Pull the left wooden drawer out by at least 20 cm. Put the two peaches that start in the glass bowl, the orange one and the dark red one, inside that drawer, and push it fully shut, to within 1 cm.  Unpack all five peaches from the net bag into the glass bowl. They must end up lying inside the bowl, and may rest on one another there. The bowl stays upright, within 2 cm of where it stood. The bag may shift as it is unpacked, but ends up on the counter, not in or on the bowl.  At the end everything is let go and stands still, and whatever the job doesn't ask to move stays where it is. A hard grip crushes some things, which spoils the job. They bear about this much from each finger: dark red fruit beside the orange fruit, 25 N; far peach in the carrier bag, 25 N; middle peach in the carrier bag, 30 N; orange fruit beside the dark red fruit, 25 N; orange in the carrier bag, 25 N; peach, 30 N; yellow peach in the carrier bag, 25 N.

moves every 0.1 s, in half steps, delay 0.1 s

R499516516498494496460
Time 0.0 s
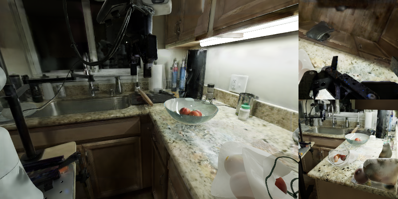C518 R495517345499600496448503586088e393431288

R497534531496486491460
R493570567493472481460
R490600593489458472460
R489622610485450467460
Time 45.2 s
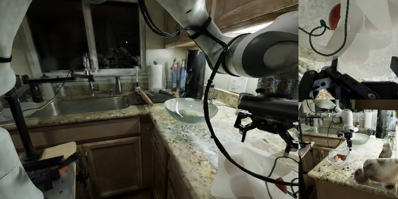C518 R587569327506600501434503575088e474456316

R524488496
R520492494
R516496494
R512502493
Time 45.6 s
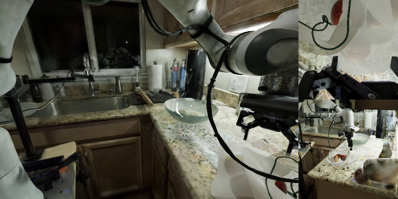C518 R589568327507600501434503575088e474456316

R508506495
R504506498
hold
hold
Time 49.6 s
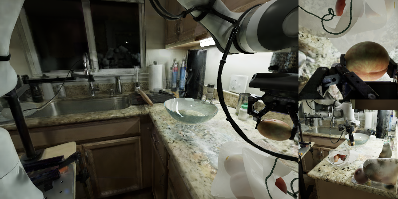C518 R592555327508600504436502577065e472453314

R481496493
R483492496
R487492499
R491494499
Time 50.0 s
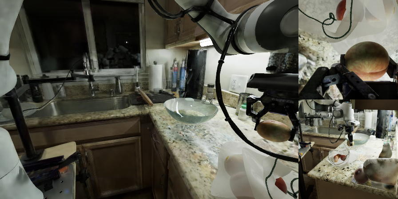C518 R590555326507600501436504577065e471453314

R497498498
hold
R503504499
R504504500
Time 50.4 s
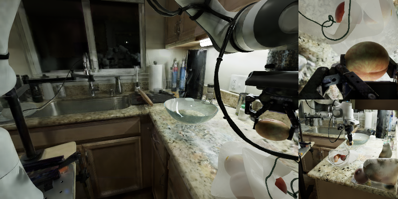C518 R589554326507600501436504577065e470452314

R504502500
R504502500
R504502500
R504502500
R504502500
R504502500
R495500526501506498500
R488498549503512499500
R471496600503524499500
R454494642503532499500
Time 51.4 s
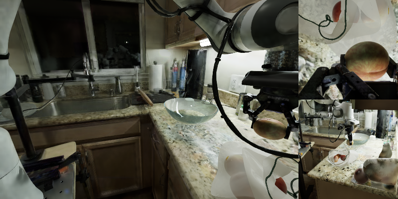C518 R588554331507600501440503580065e469452317

R440492668503538499500
R432492677503542499500
R429490671504544498500
R432492663506544499500
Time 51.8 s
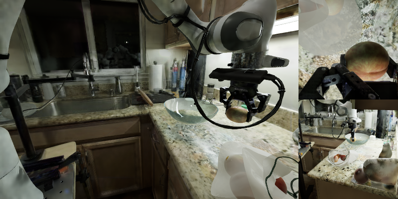C518 R581554355506600501454502589065e467451323

R435496658506544499500
R436502656504544498500
R440512656504544498500
R447524661504546498500
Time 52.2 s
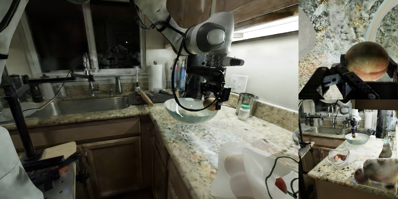C518 R568554383506600502478500597065e462452332

R457550660505546496500
R467572659505546496500
R484600637506540494500
R498616618507536493500
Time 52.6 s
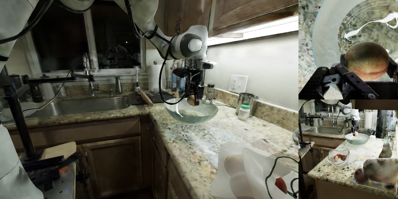C518 R559560404506600502497498600065e460455340

R515624576506524494500
R526622545506516494500
R529600526507508497500
R529578518507506497500
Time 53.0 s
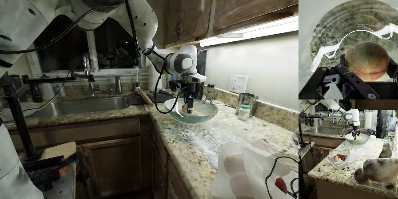C518 R558579414509600501508498600065e463465348

R523546517508504498500
R520522517508504498500
R514506516507504500500
R509502515506502502500
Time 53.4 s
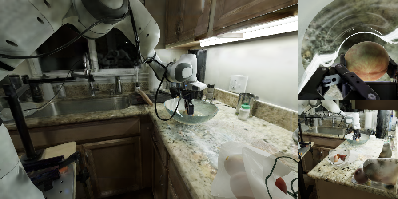C518 R559585414510600501509498600065e465470350

R506504513505502503500
R505506510505502503500
R502508508504502505511
R500508507504502505511
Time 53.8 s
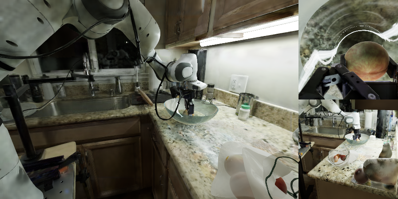C518 R559584414510600501509498600066e465470350

R500508507504502505509
R500508507504502505500
R500508507504502505500
R500508507504502505500
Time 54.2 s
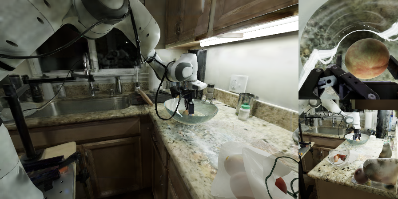C518 R559584414509600501509498600076e465470350

R500508507
R501508506
R501506503
hold
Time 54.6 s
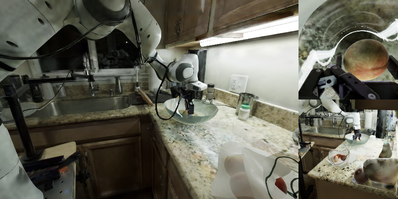C518 R559585415508600502511497599076e466471350

hold
hold
hold
hold
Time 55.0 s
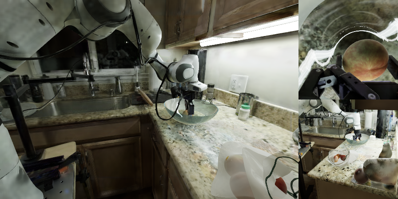C518 R560585415508600503510496599076e466471350

hold
R497478498
R495456497
R496410481499502502512
R496372462499502502512
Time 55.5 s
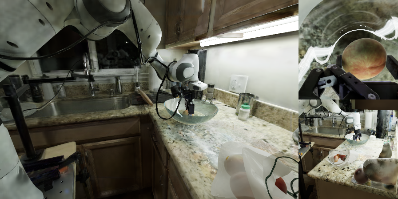C518 R560582416507600503510496599079e466469348

R507360419497502501509
R512366382496502502500
R514396345
R514424326
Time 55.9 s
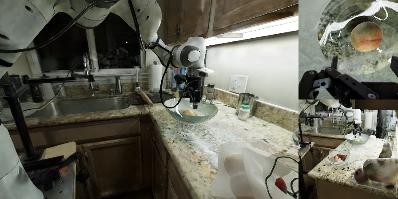C518 R564563405507600503511496599088e464461342

R511450319495502504500
R507464319
R504476322
R505482325498502503500
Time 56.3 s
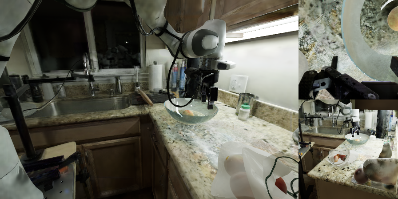C518 R571556379505600501512498599088e463453332

R507490326
R509494330500502504500
R511502331
R511508334
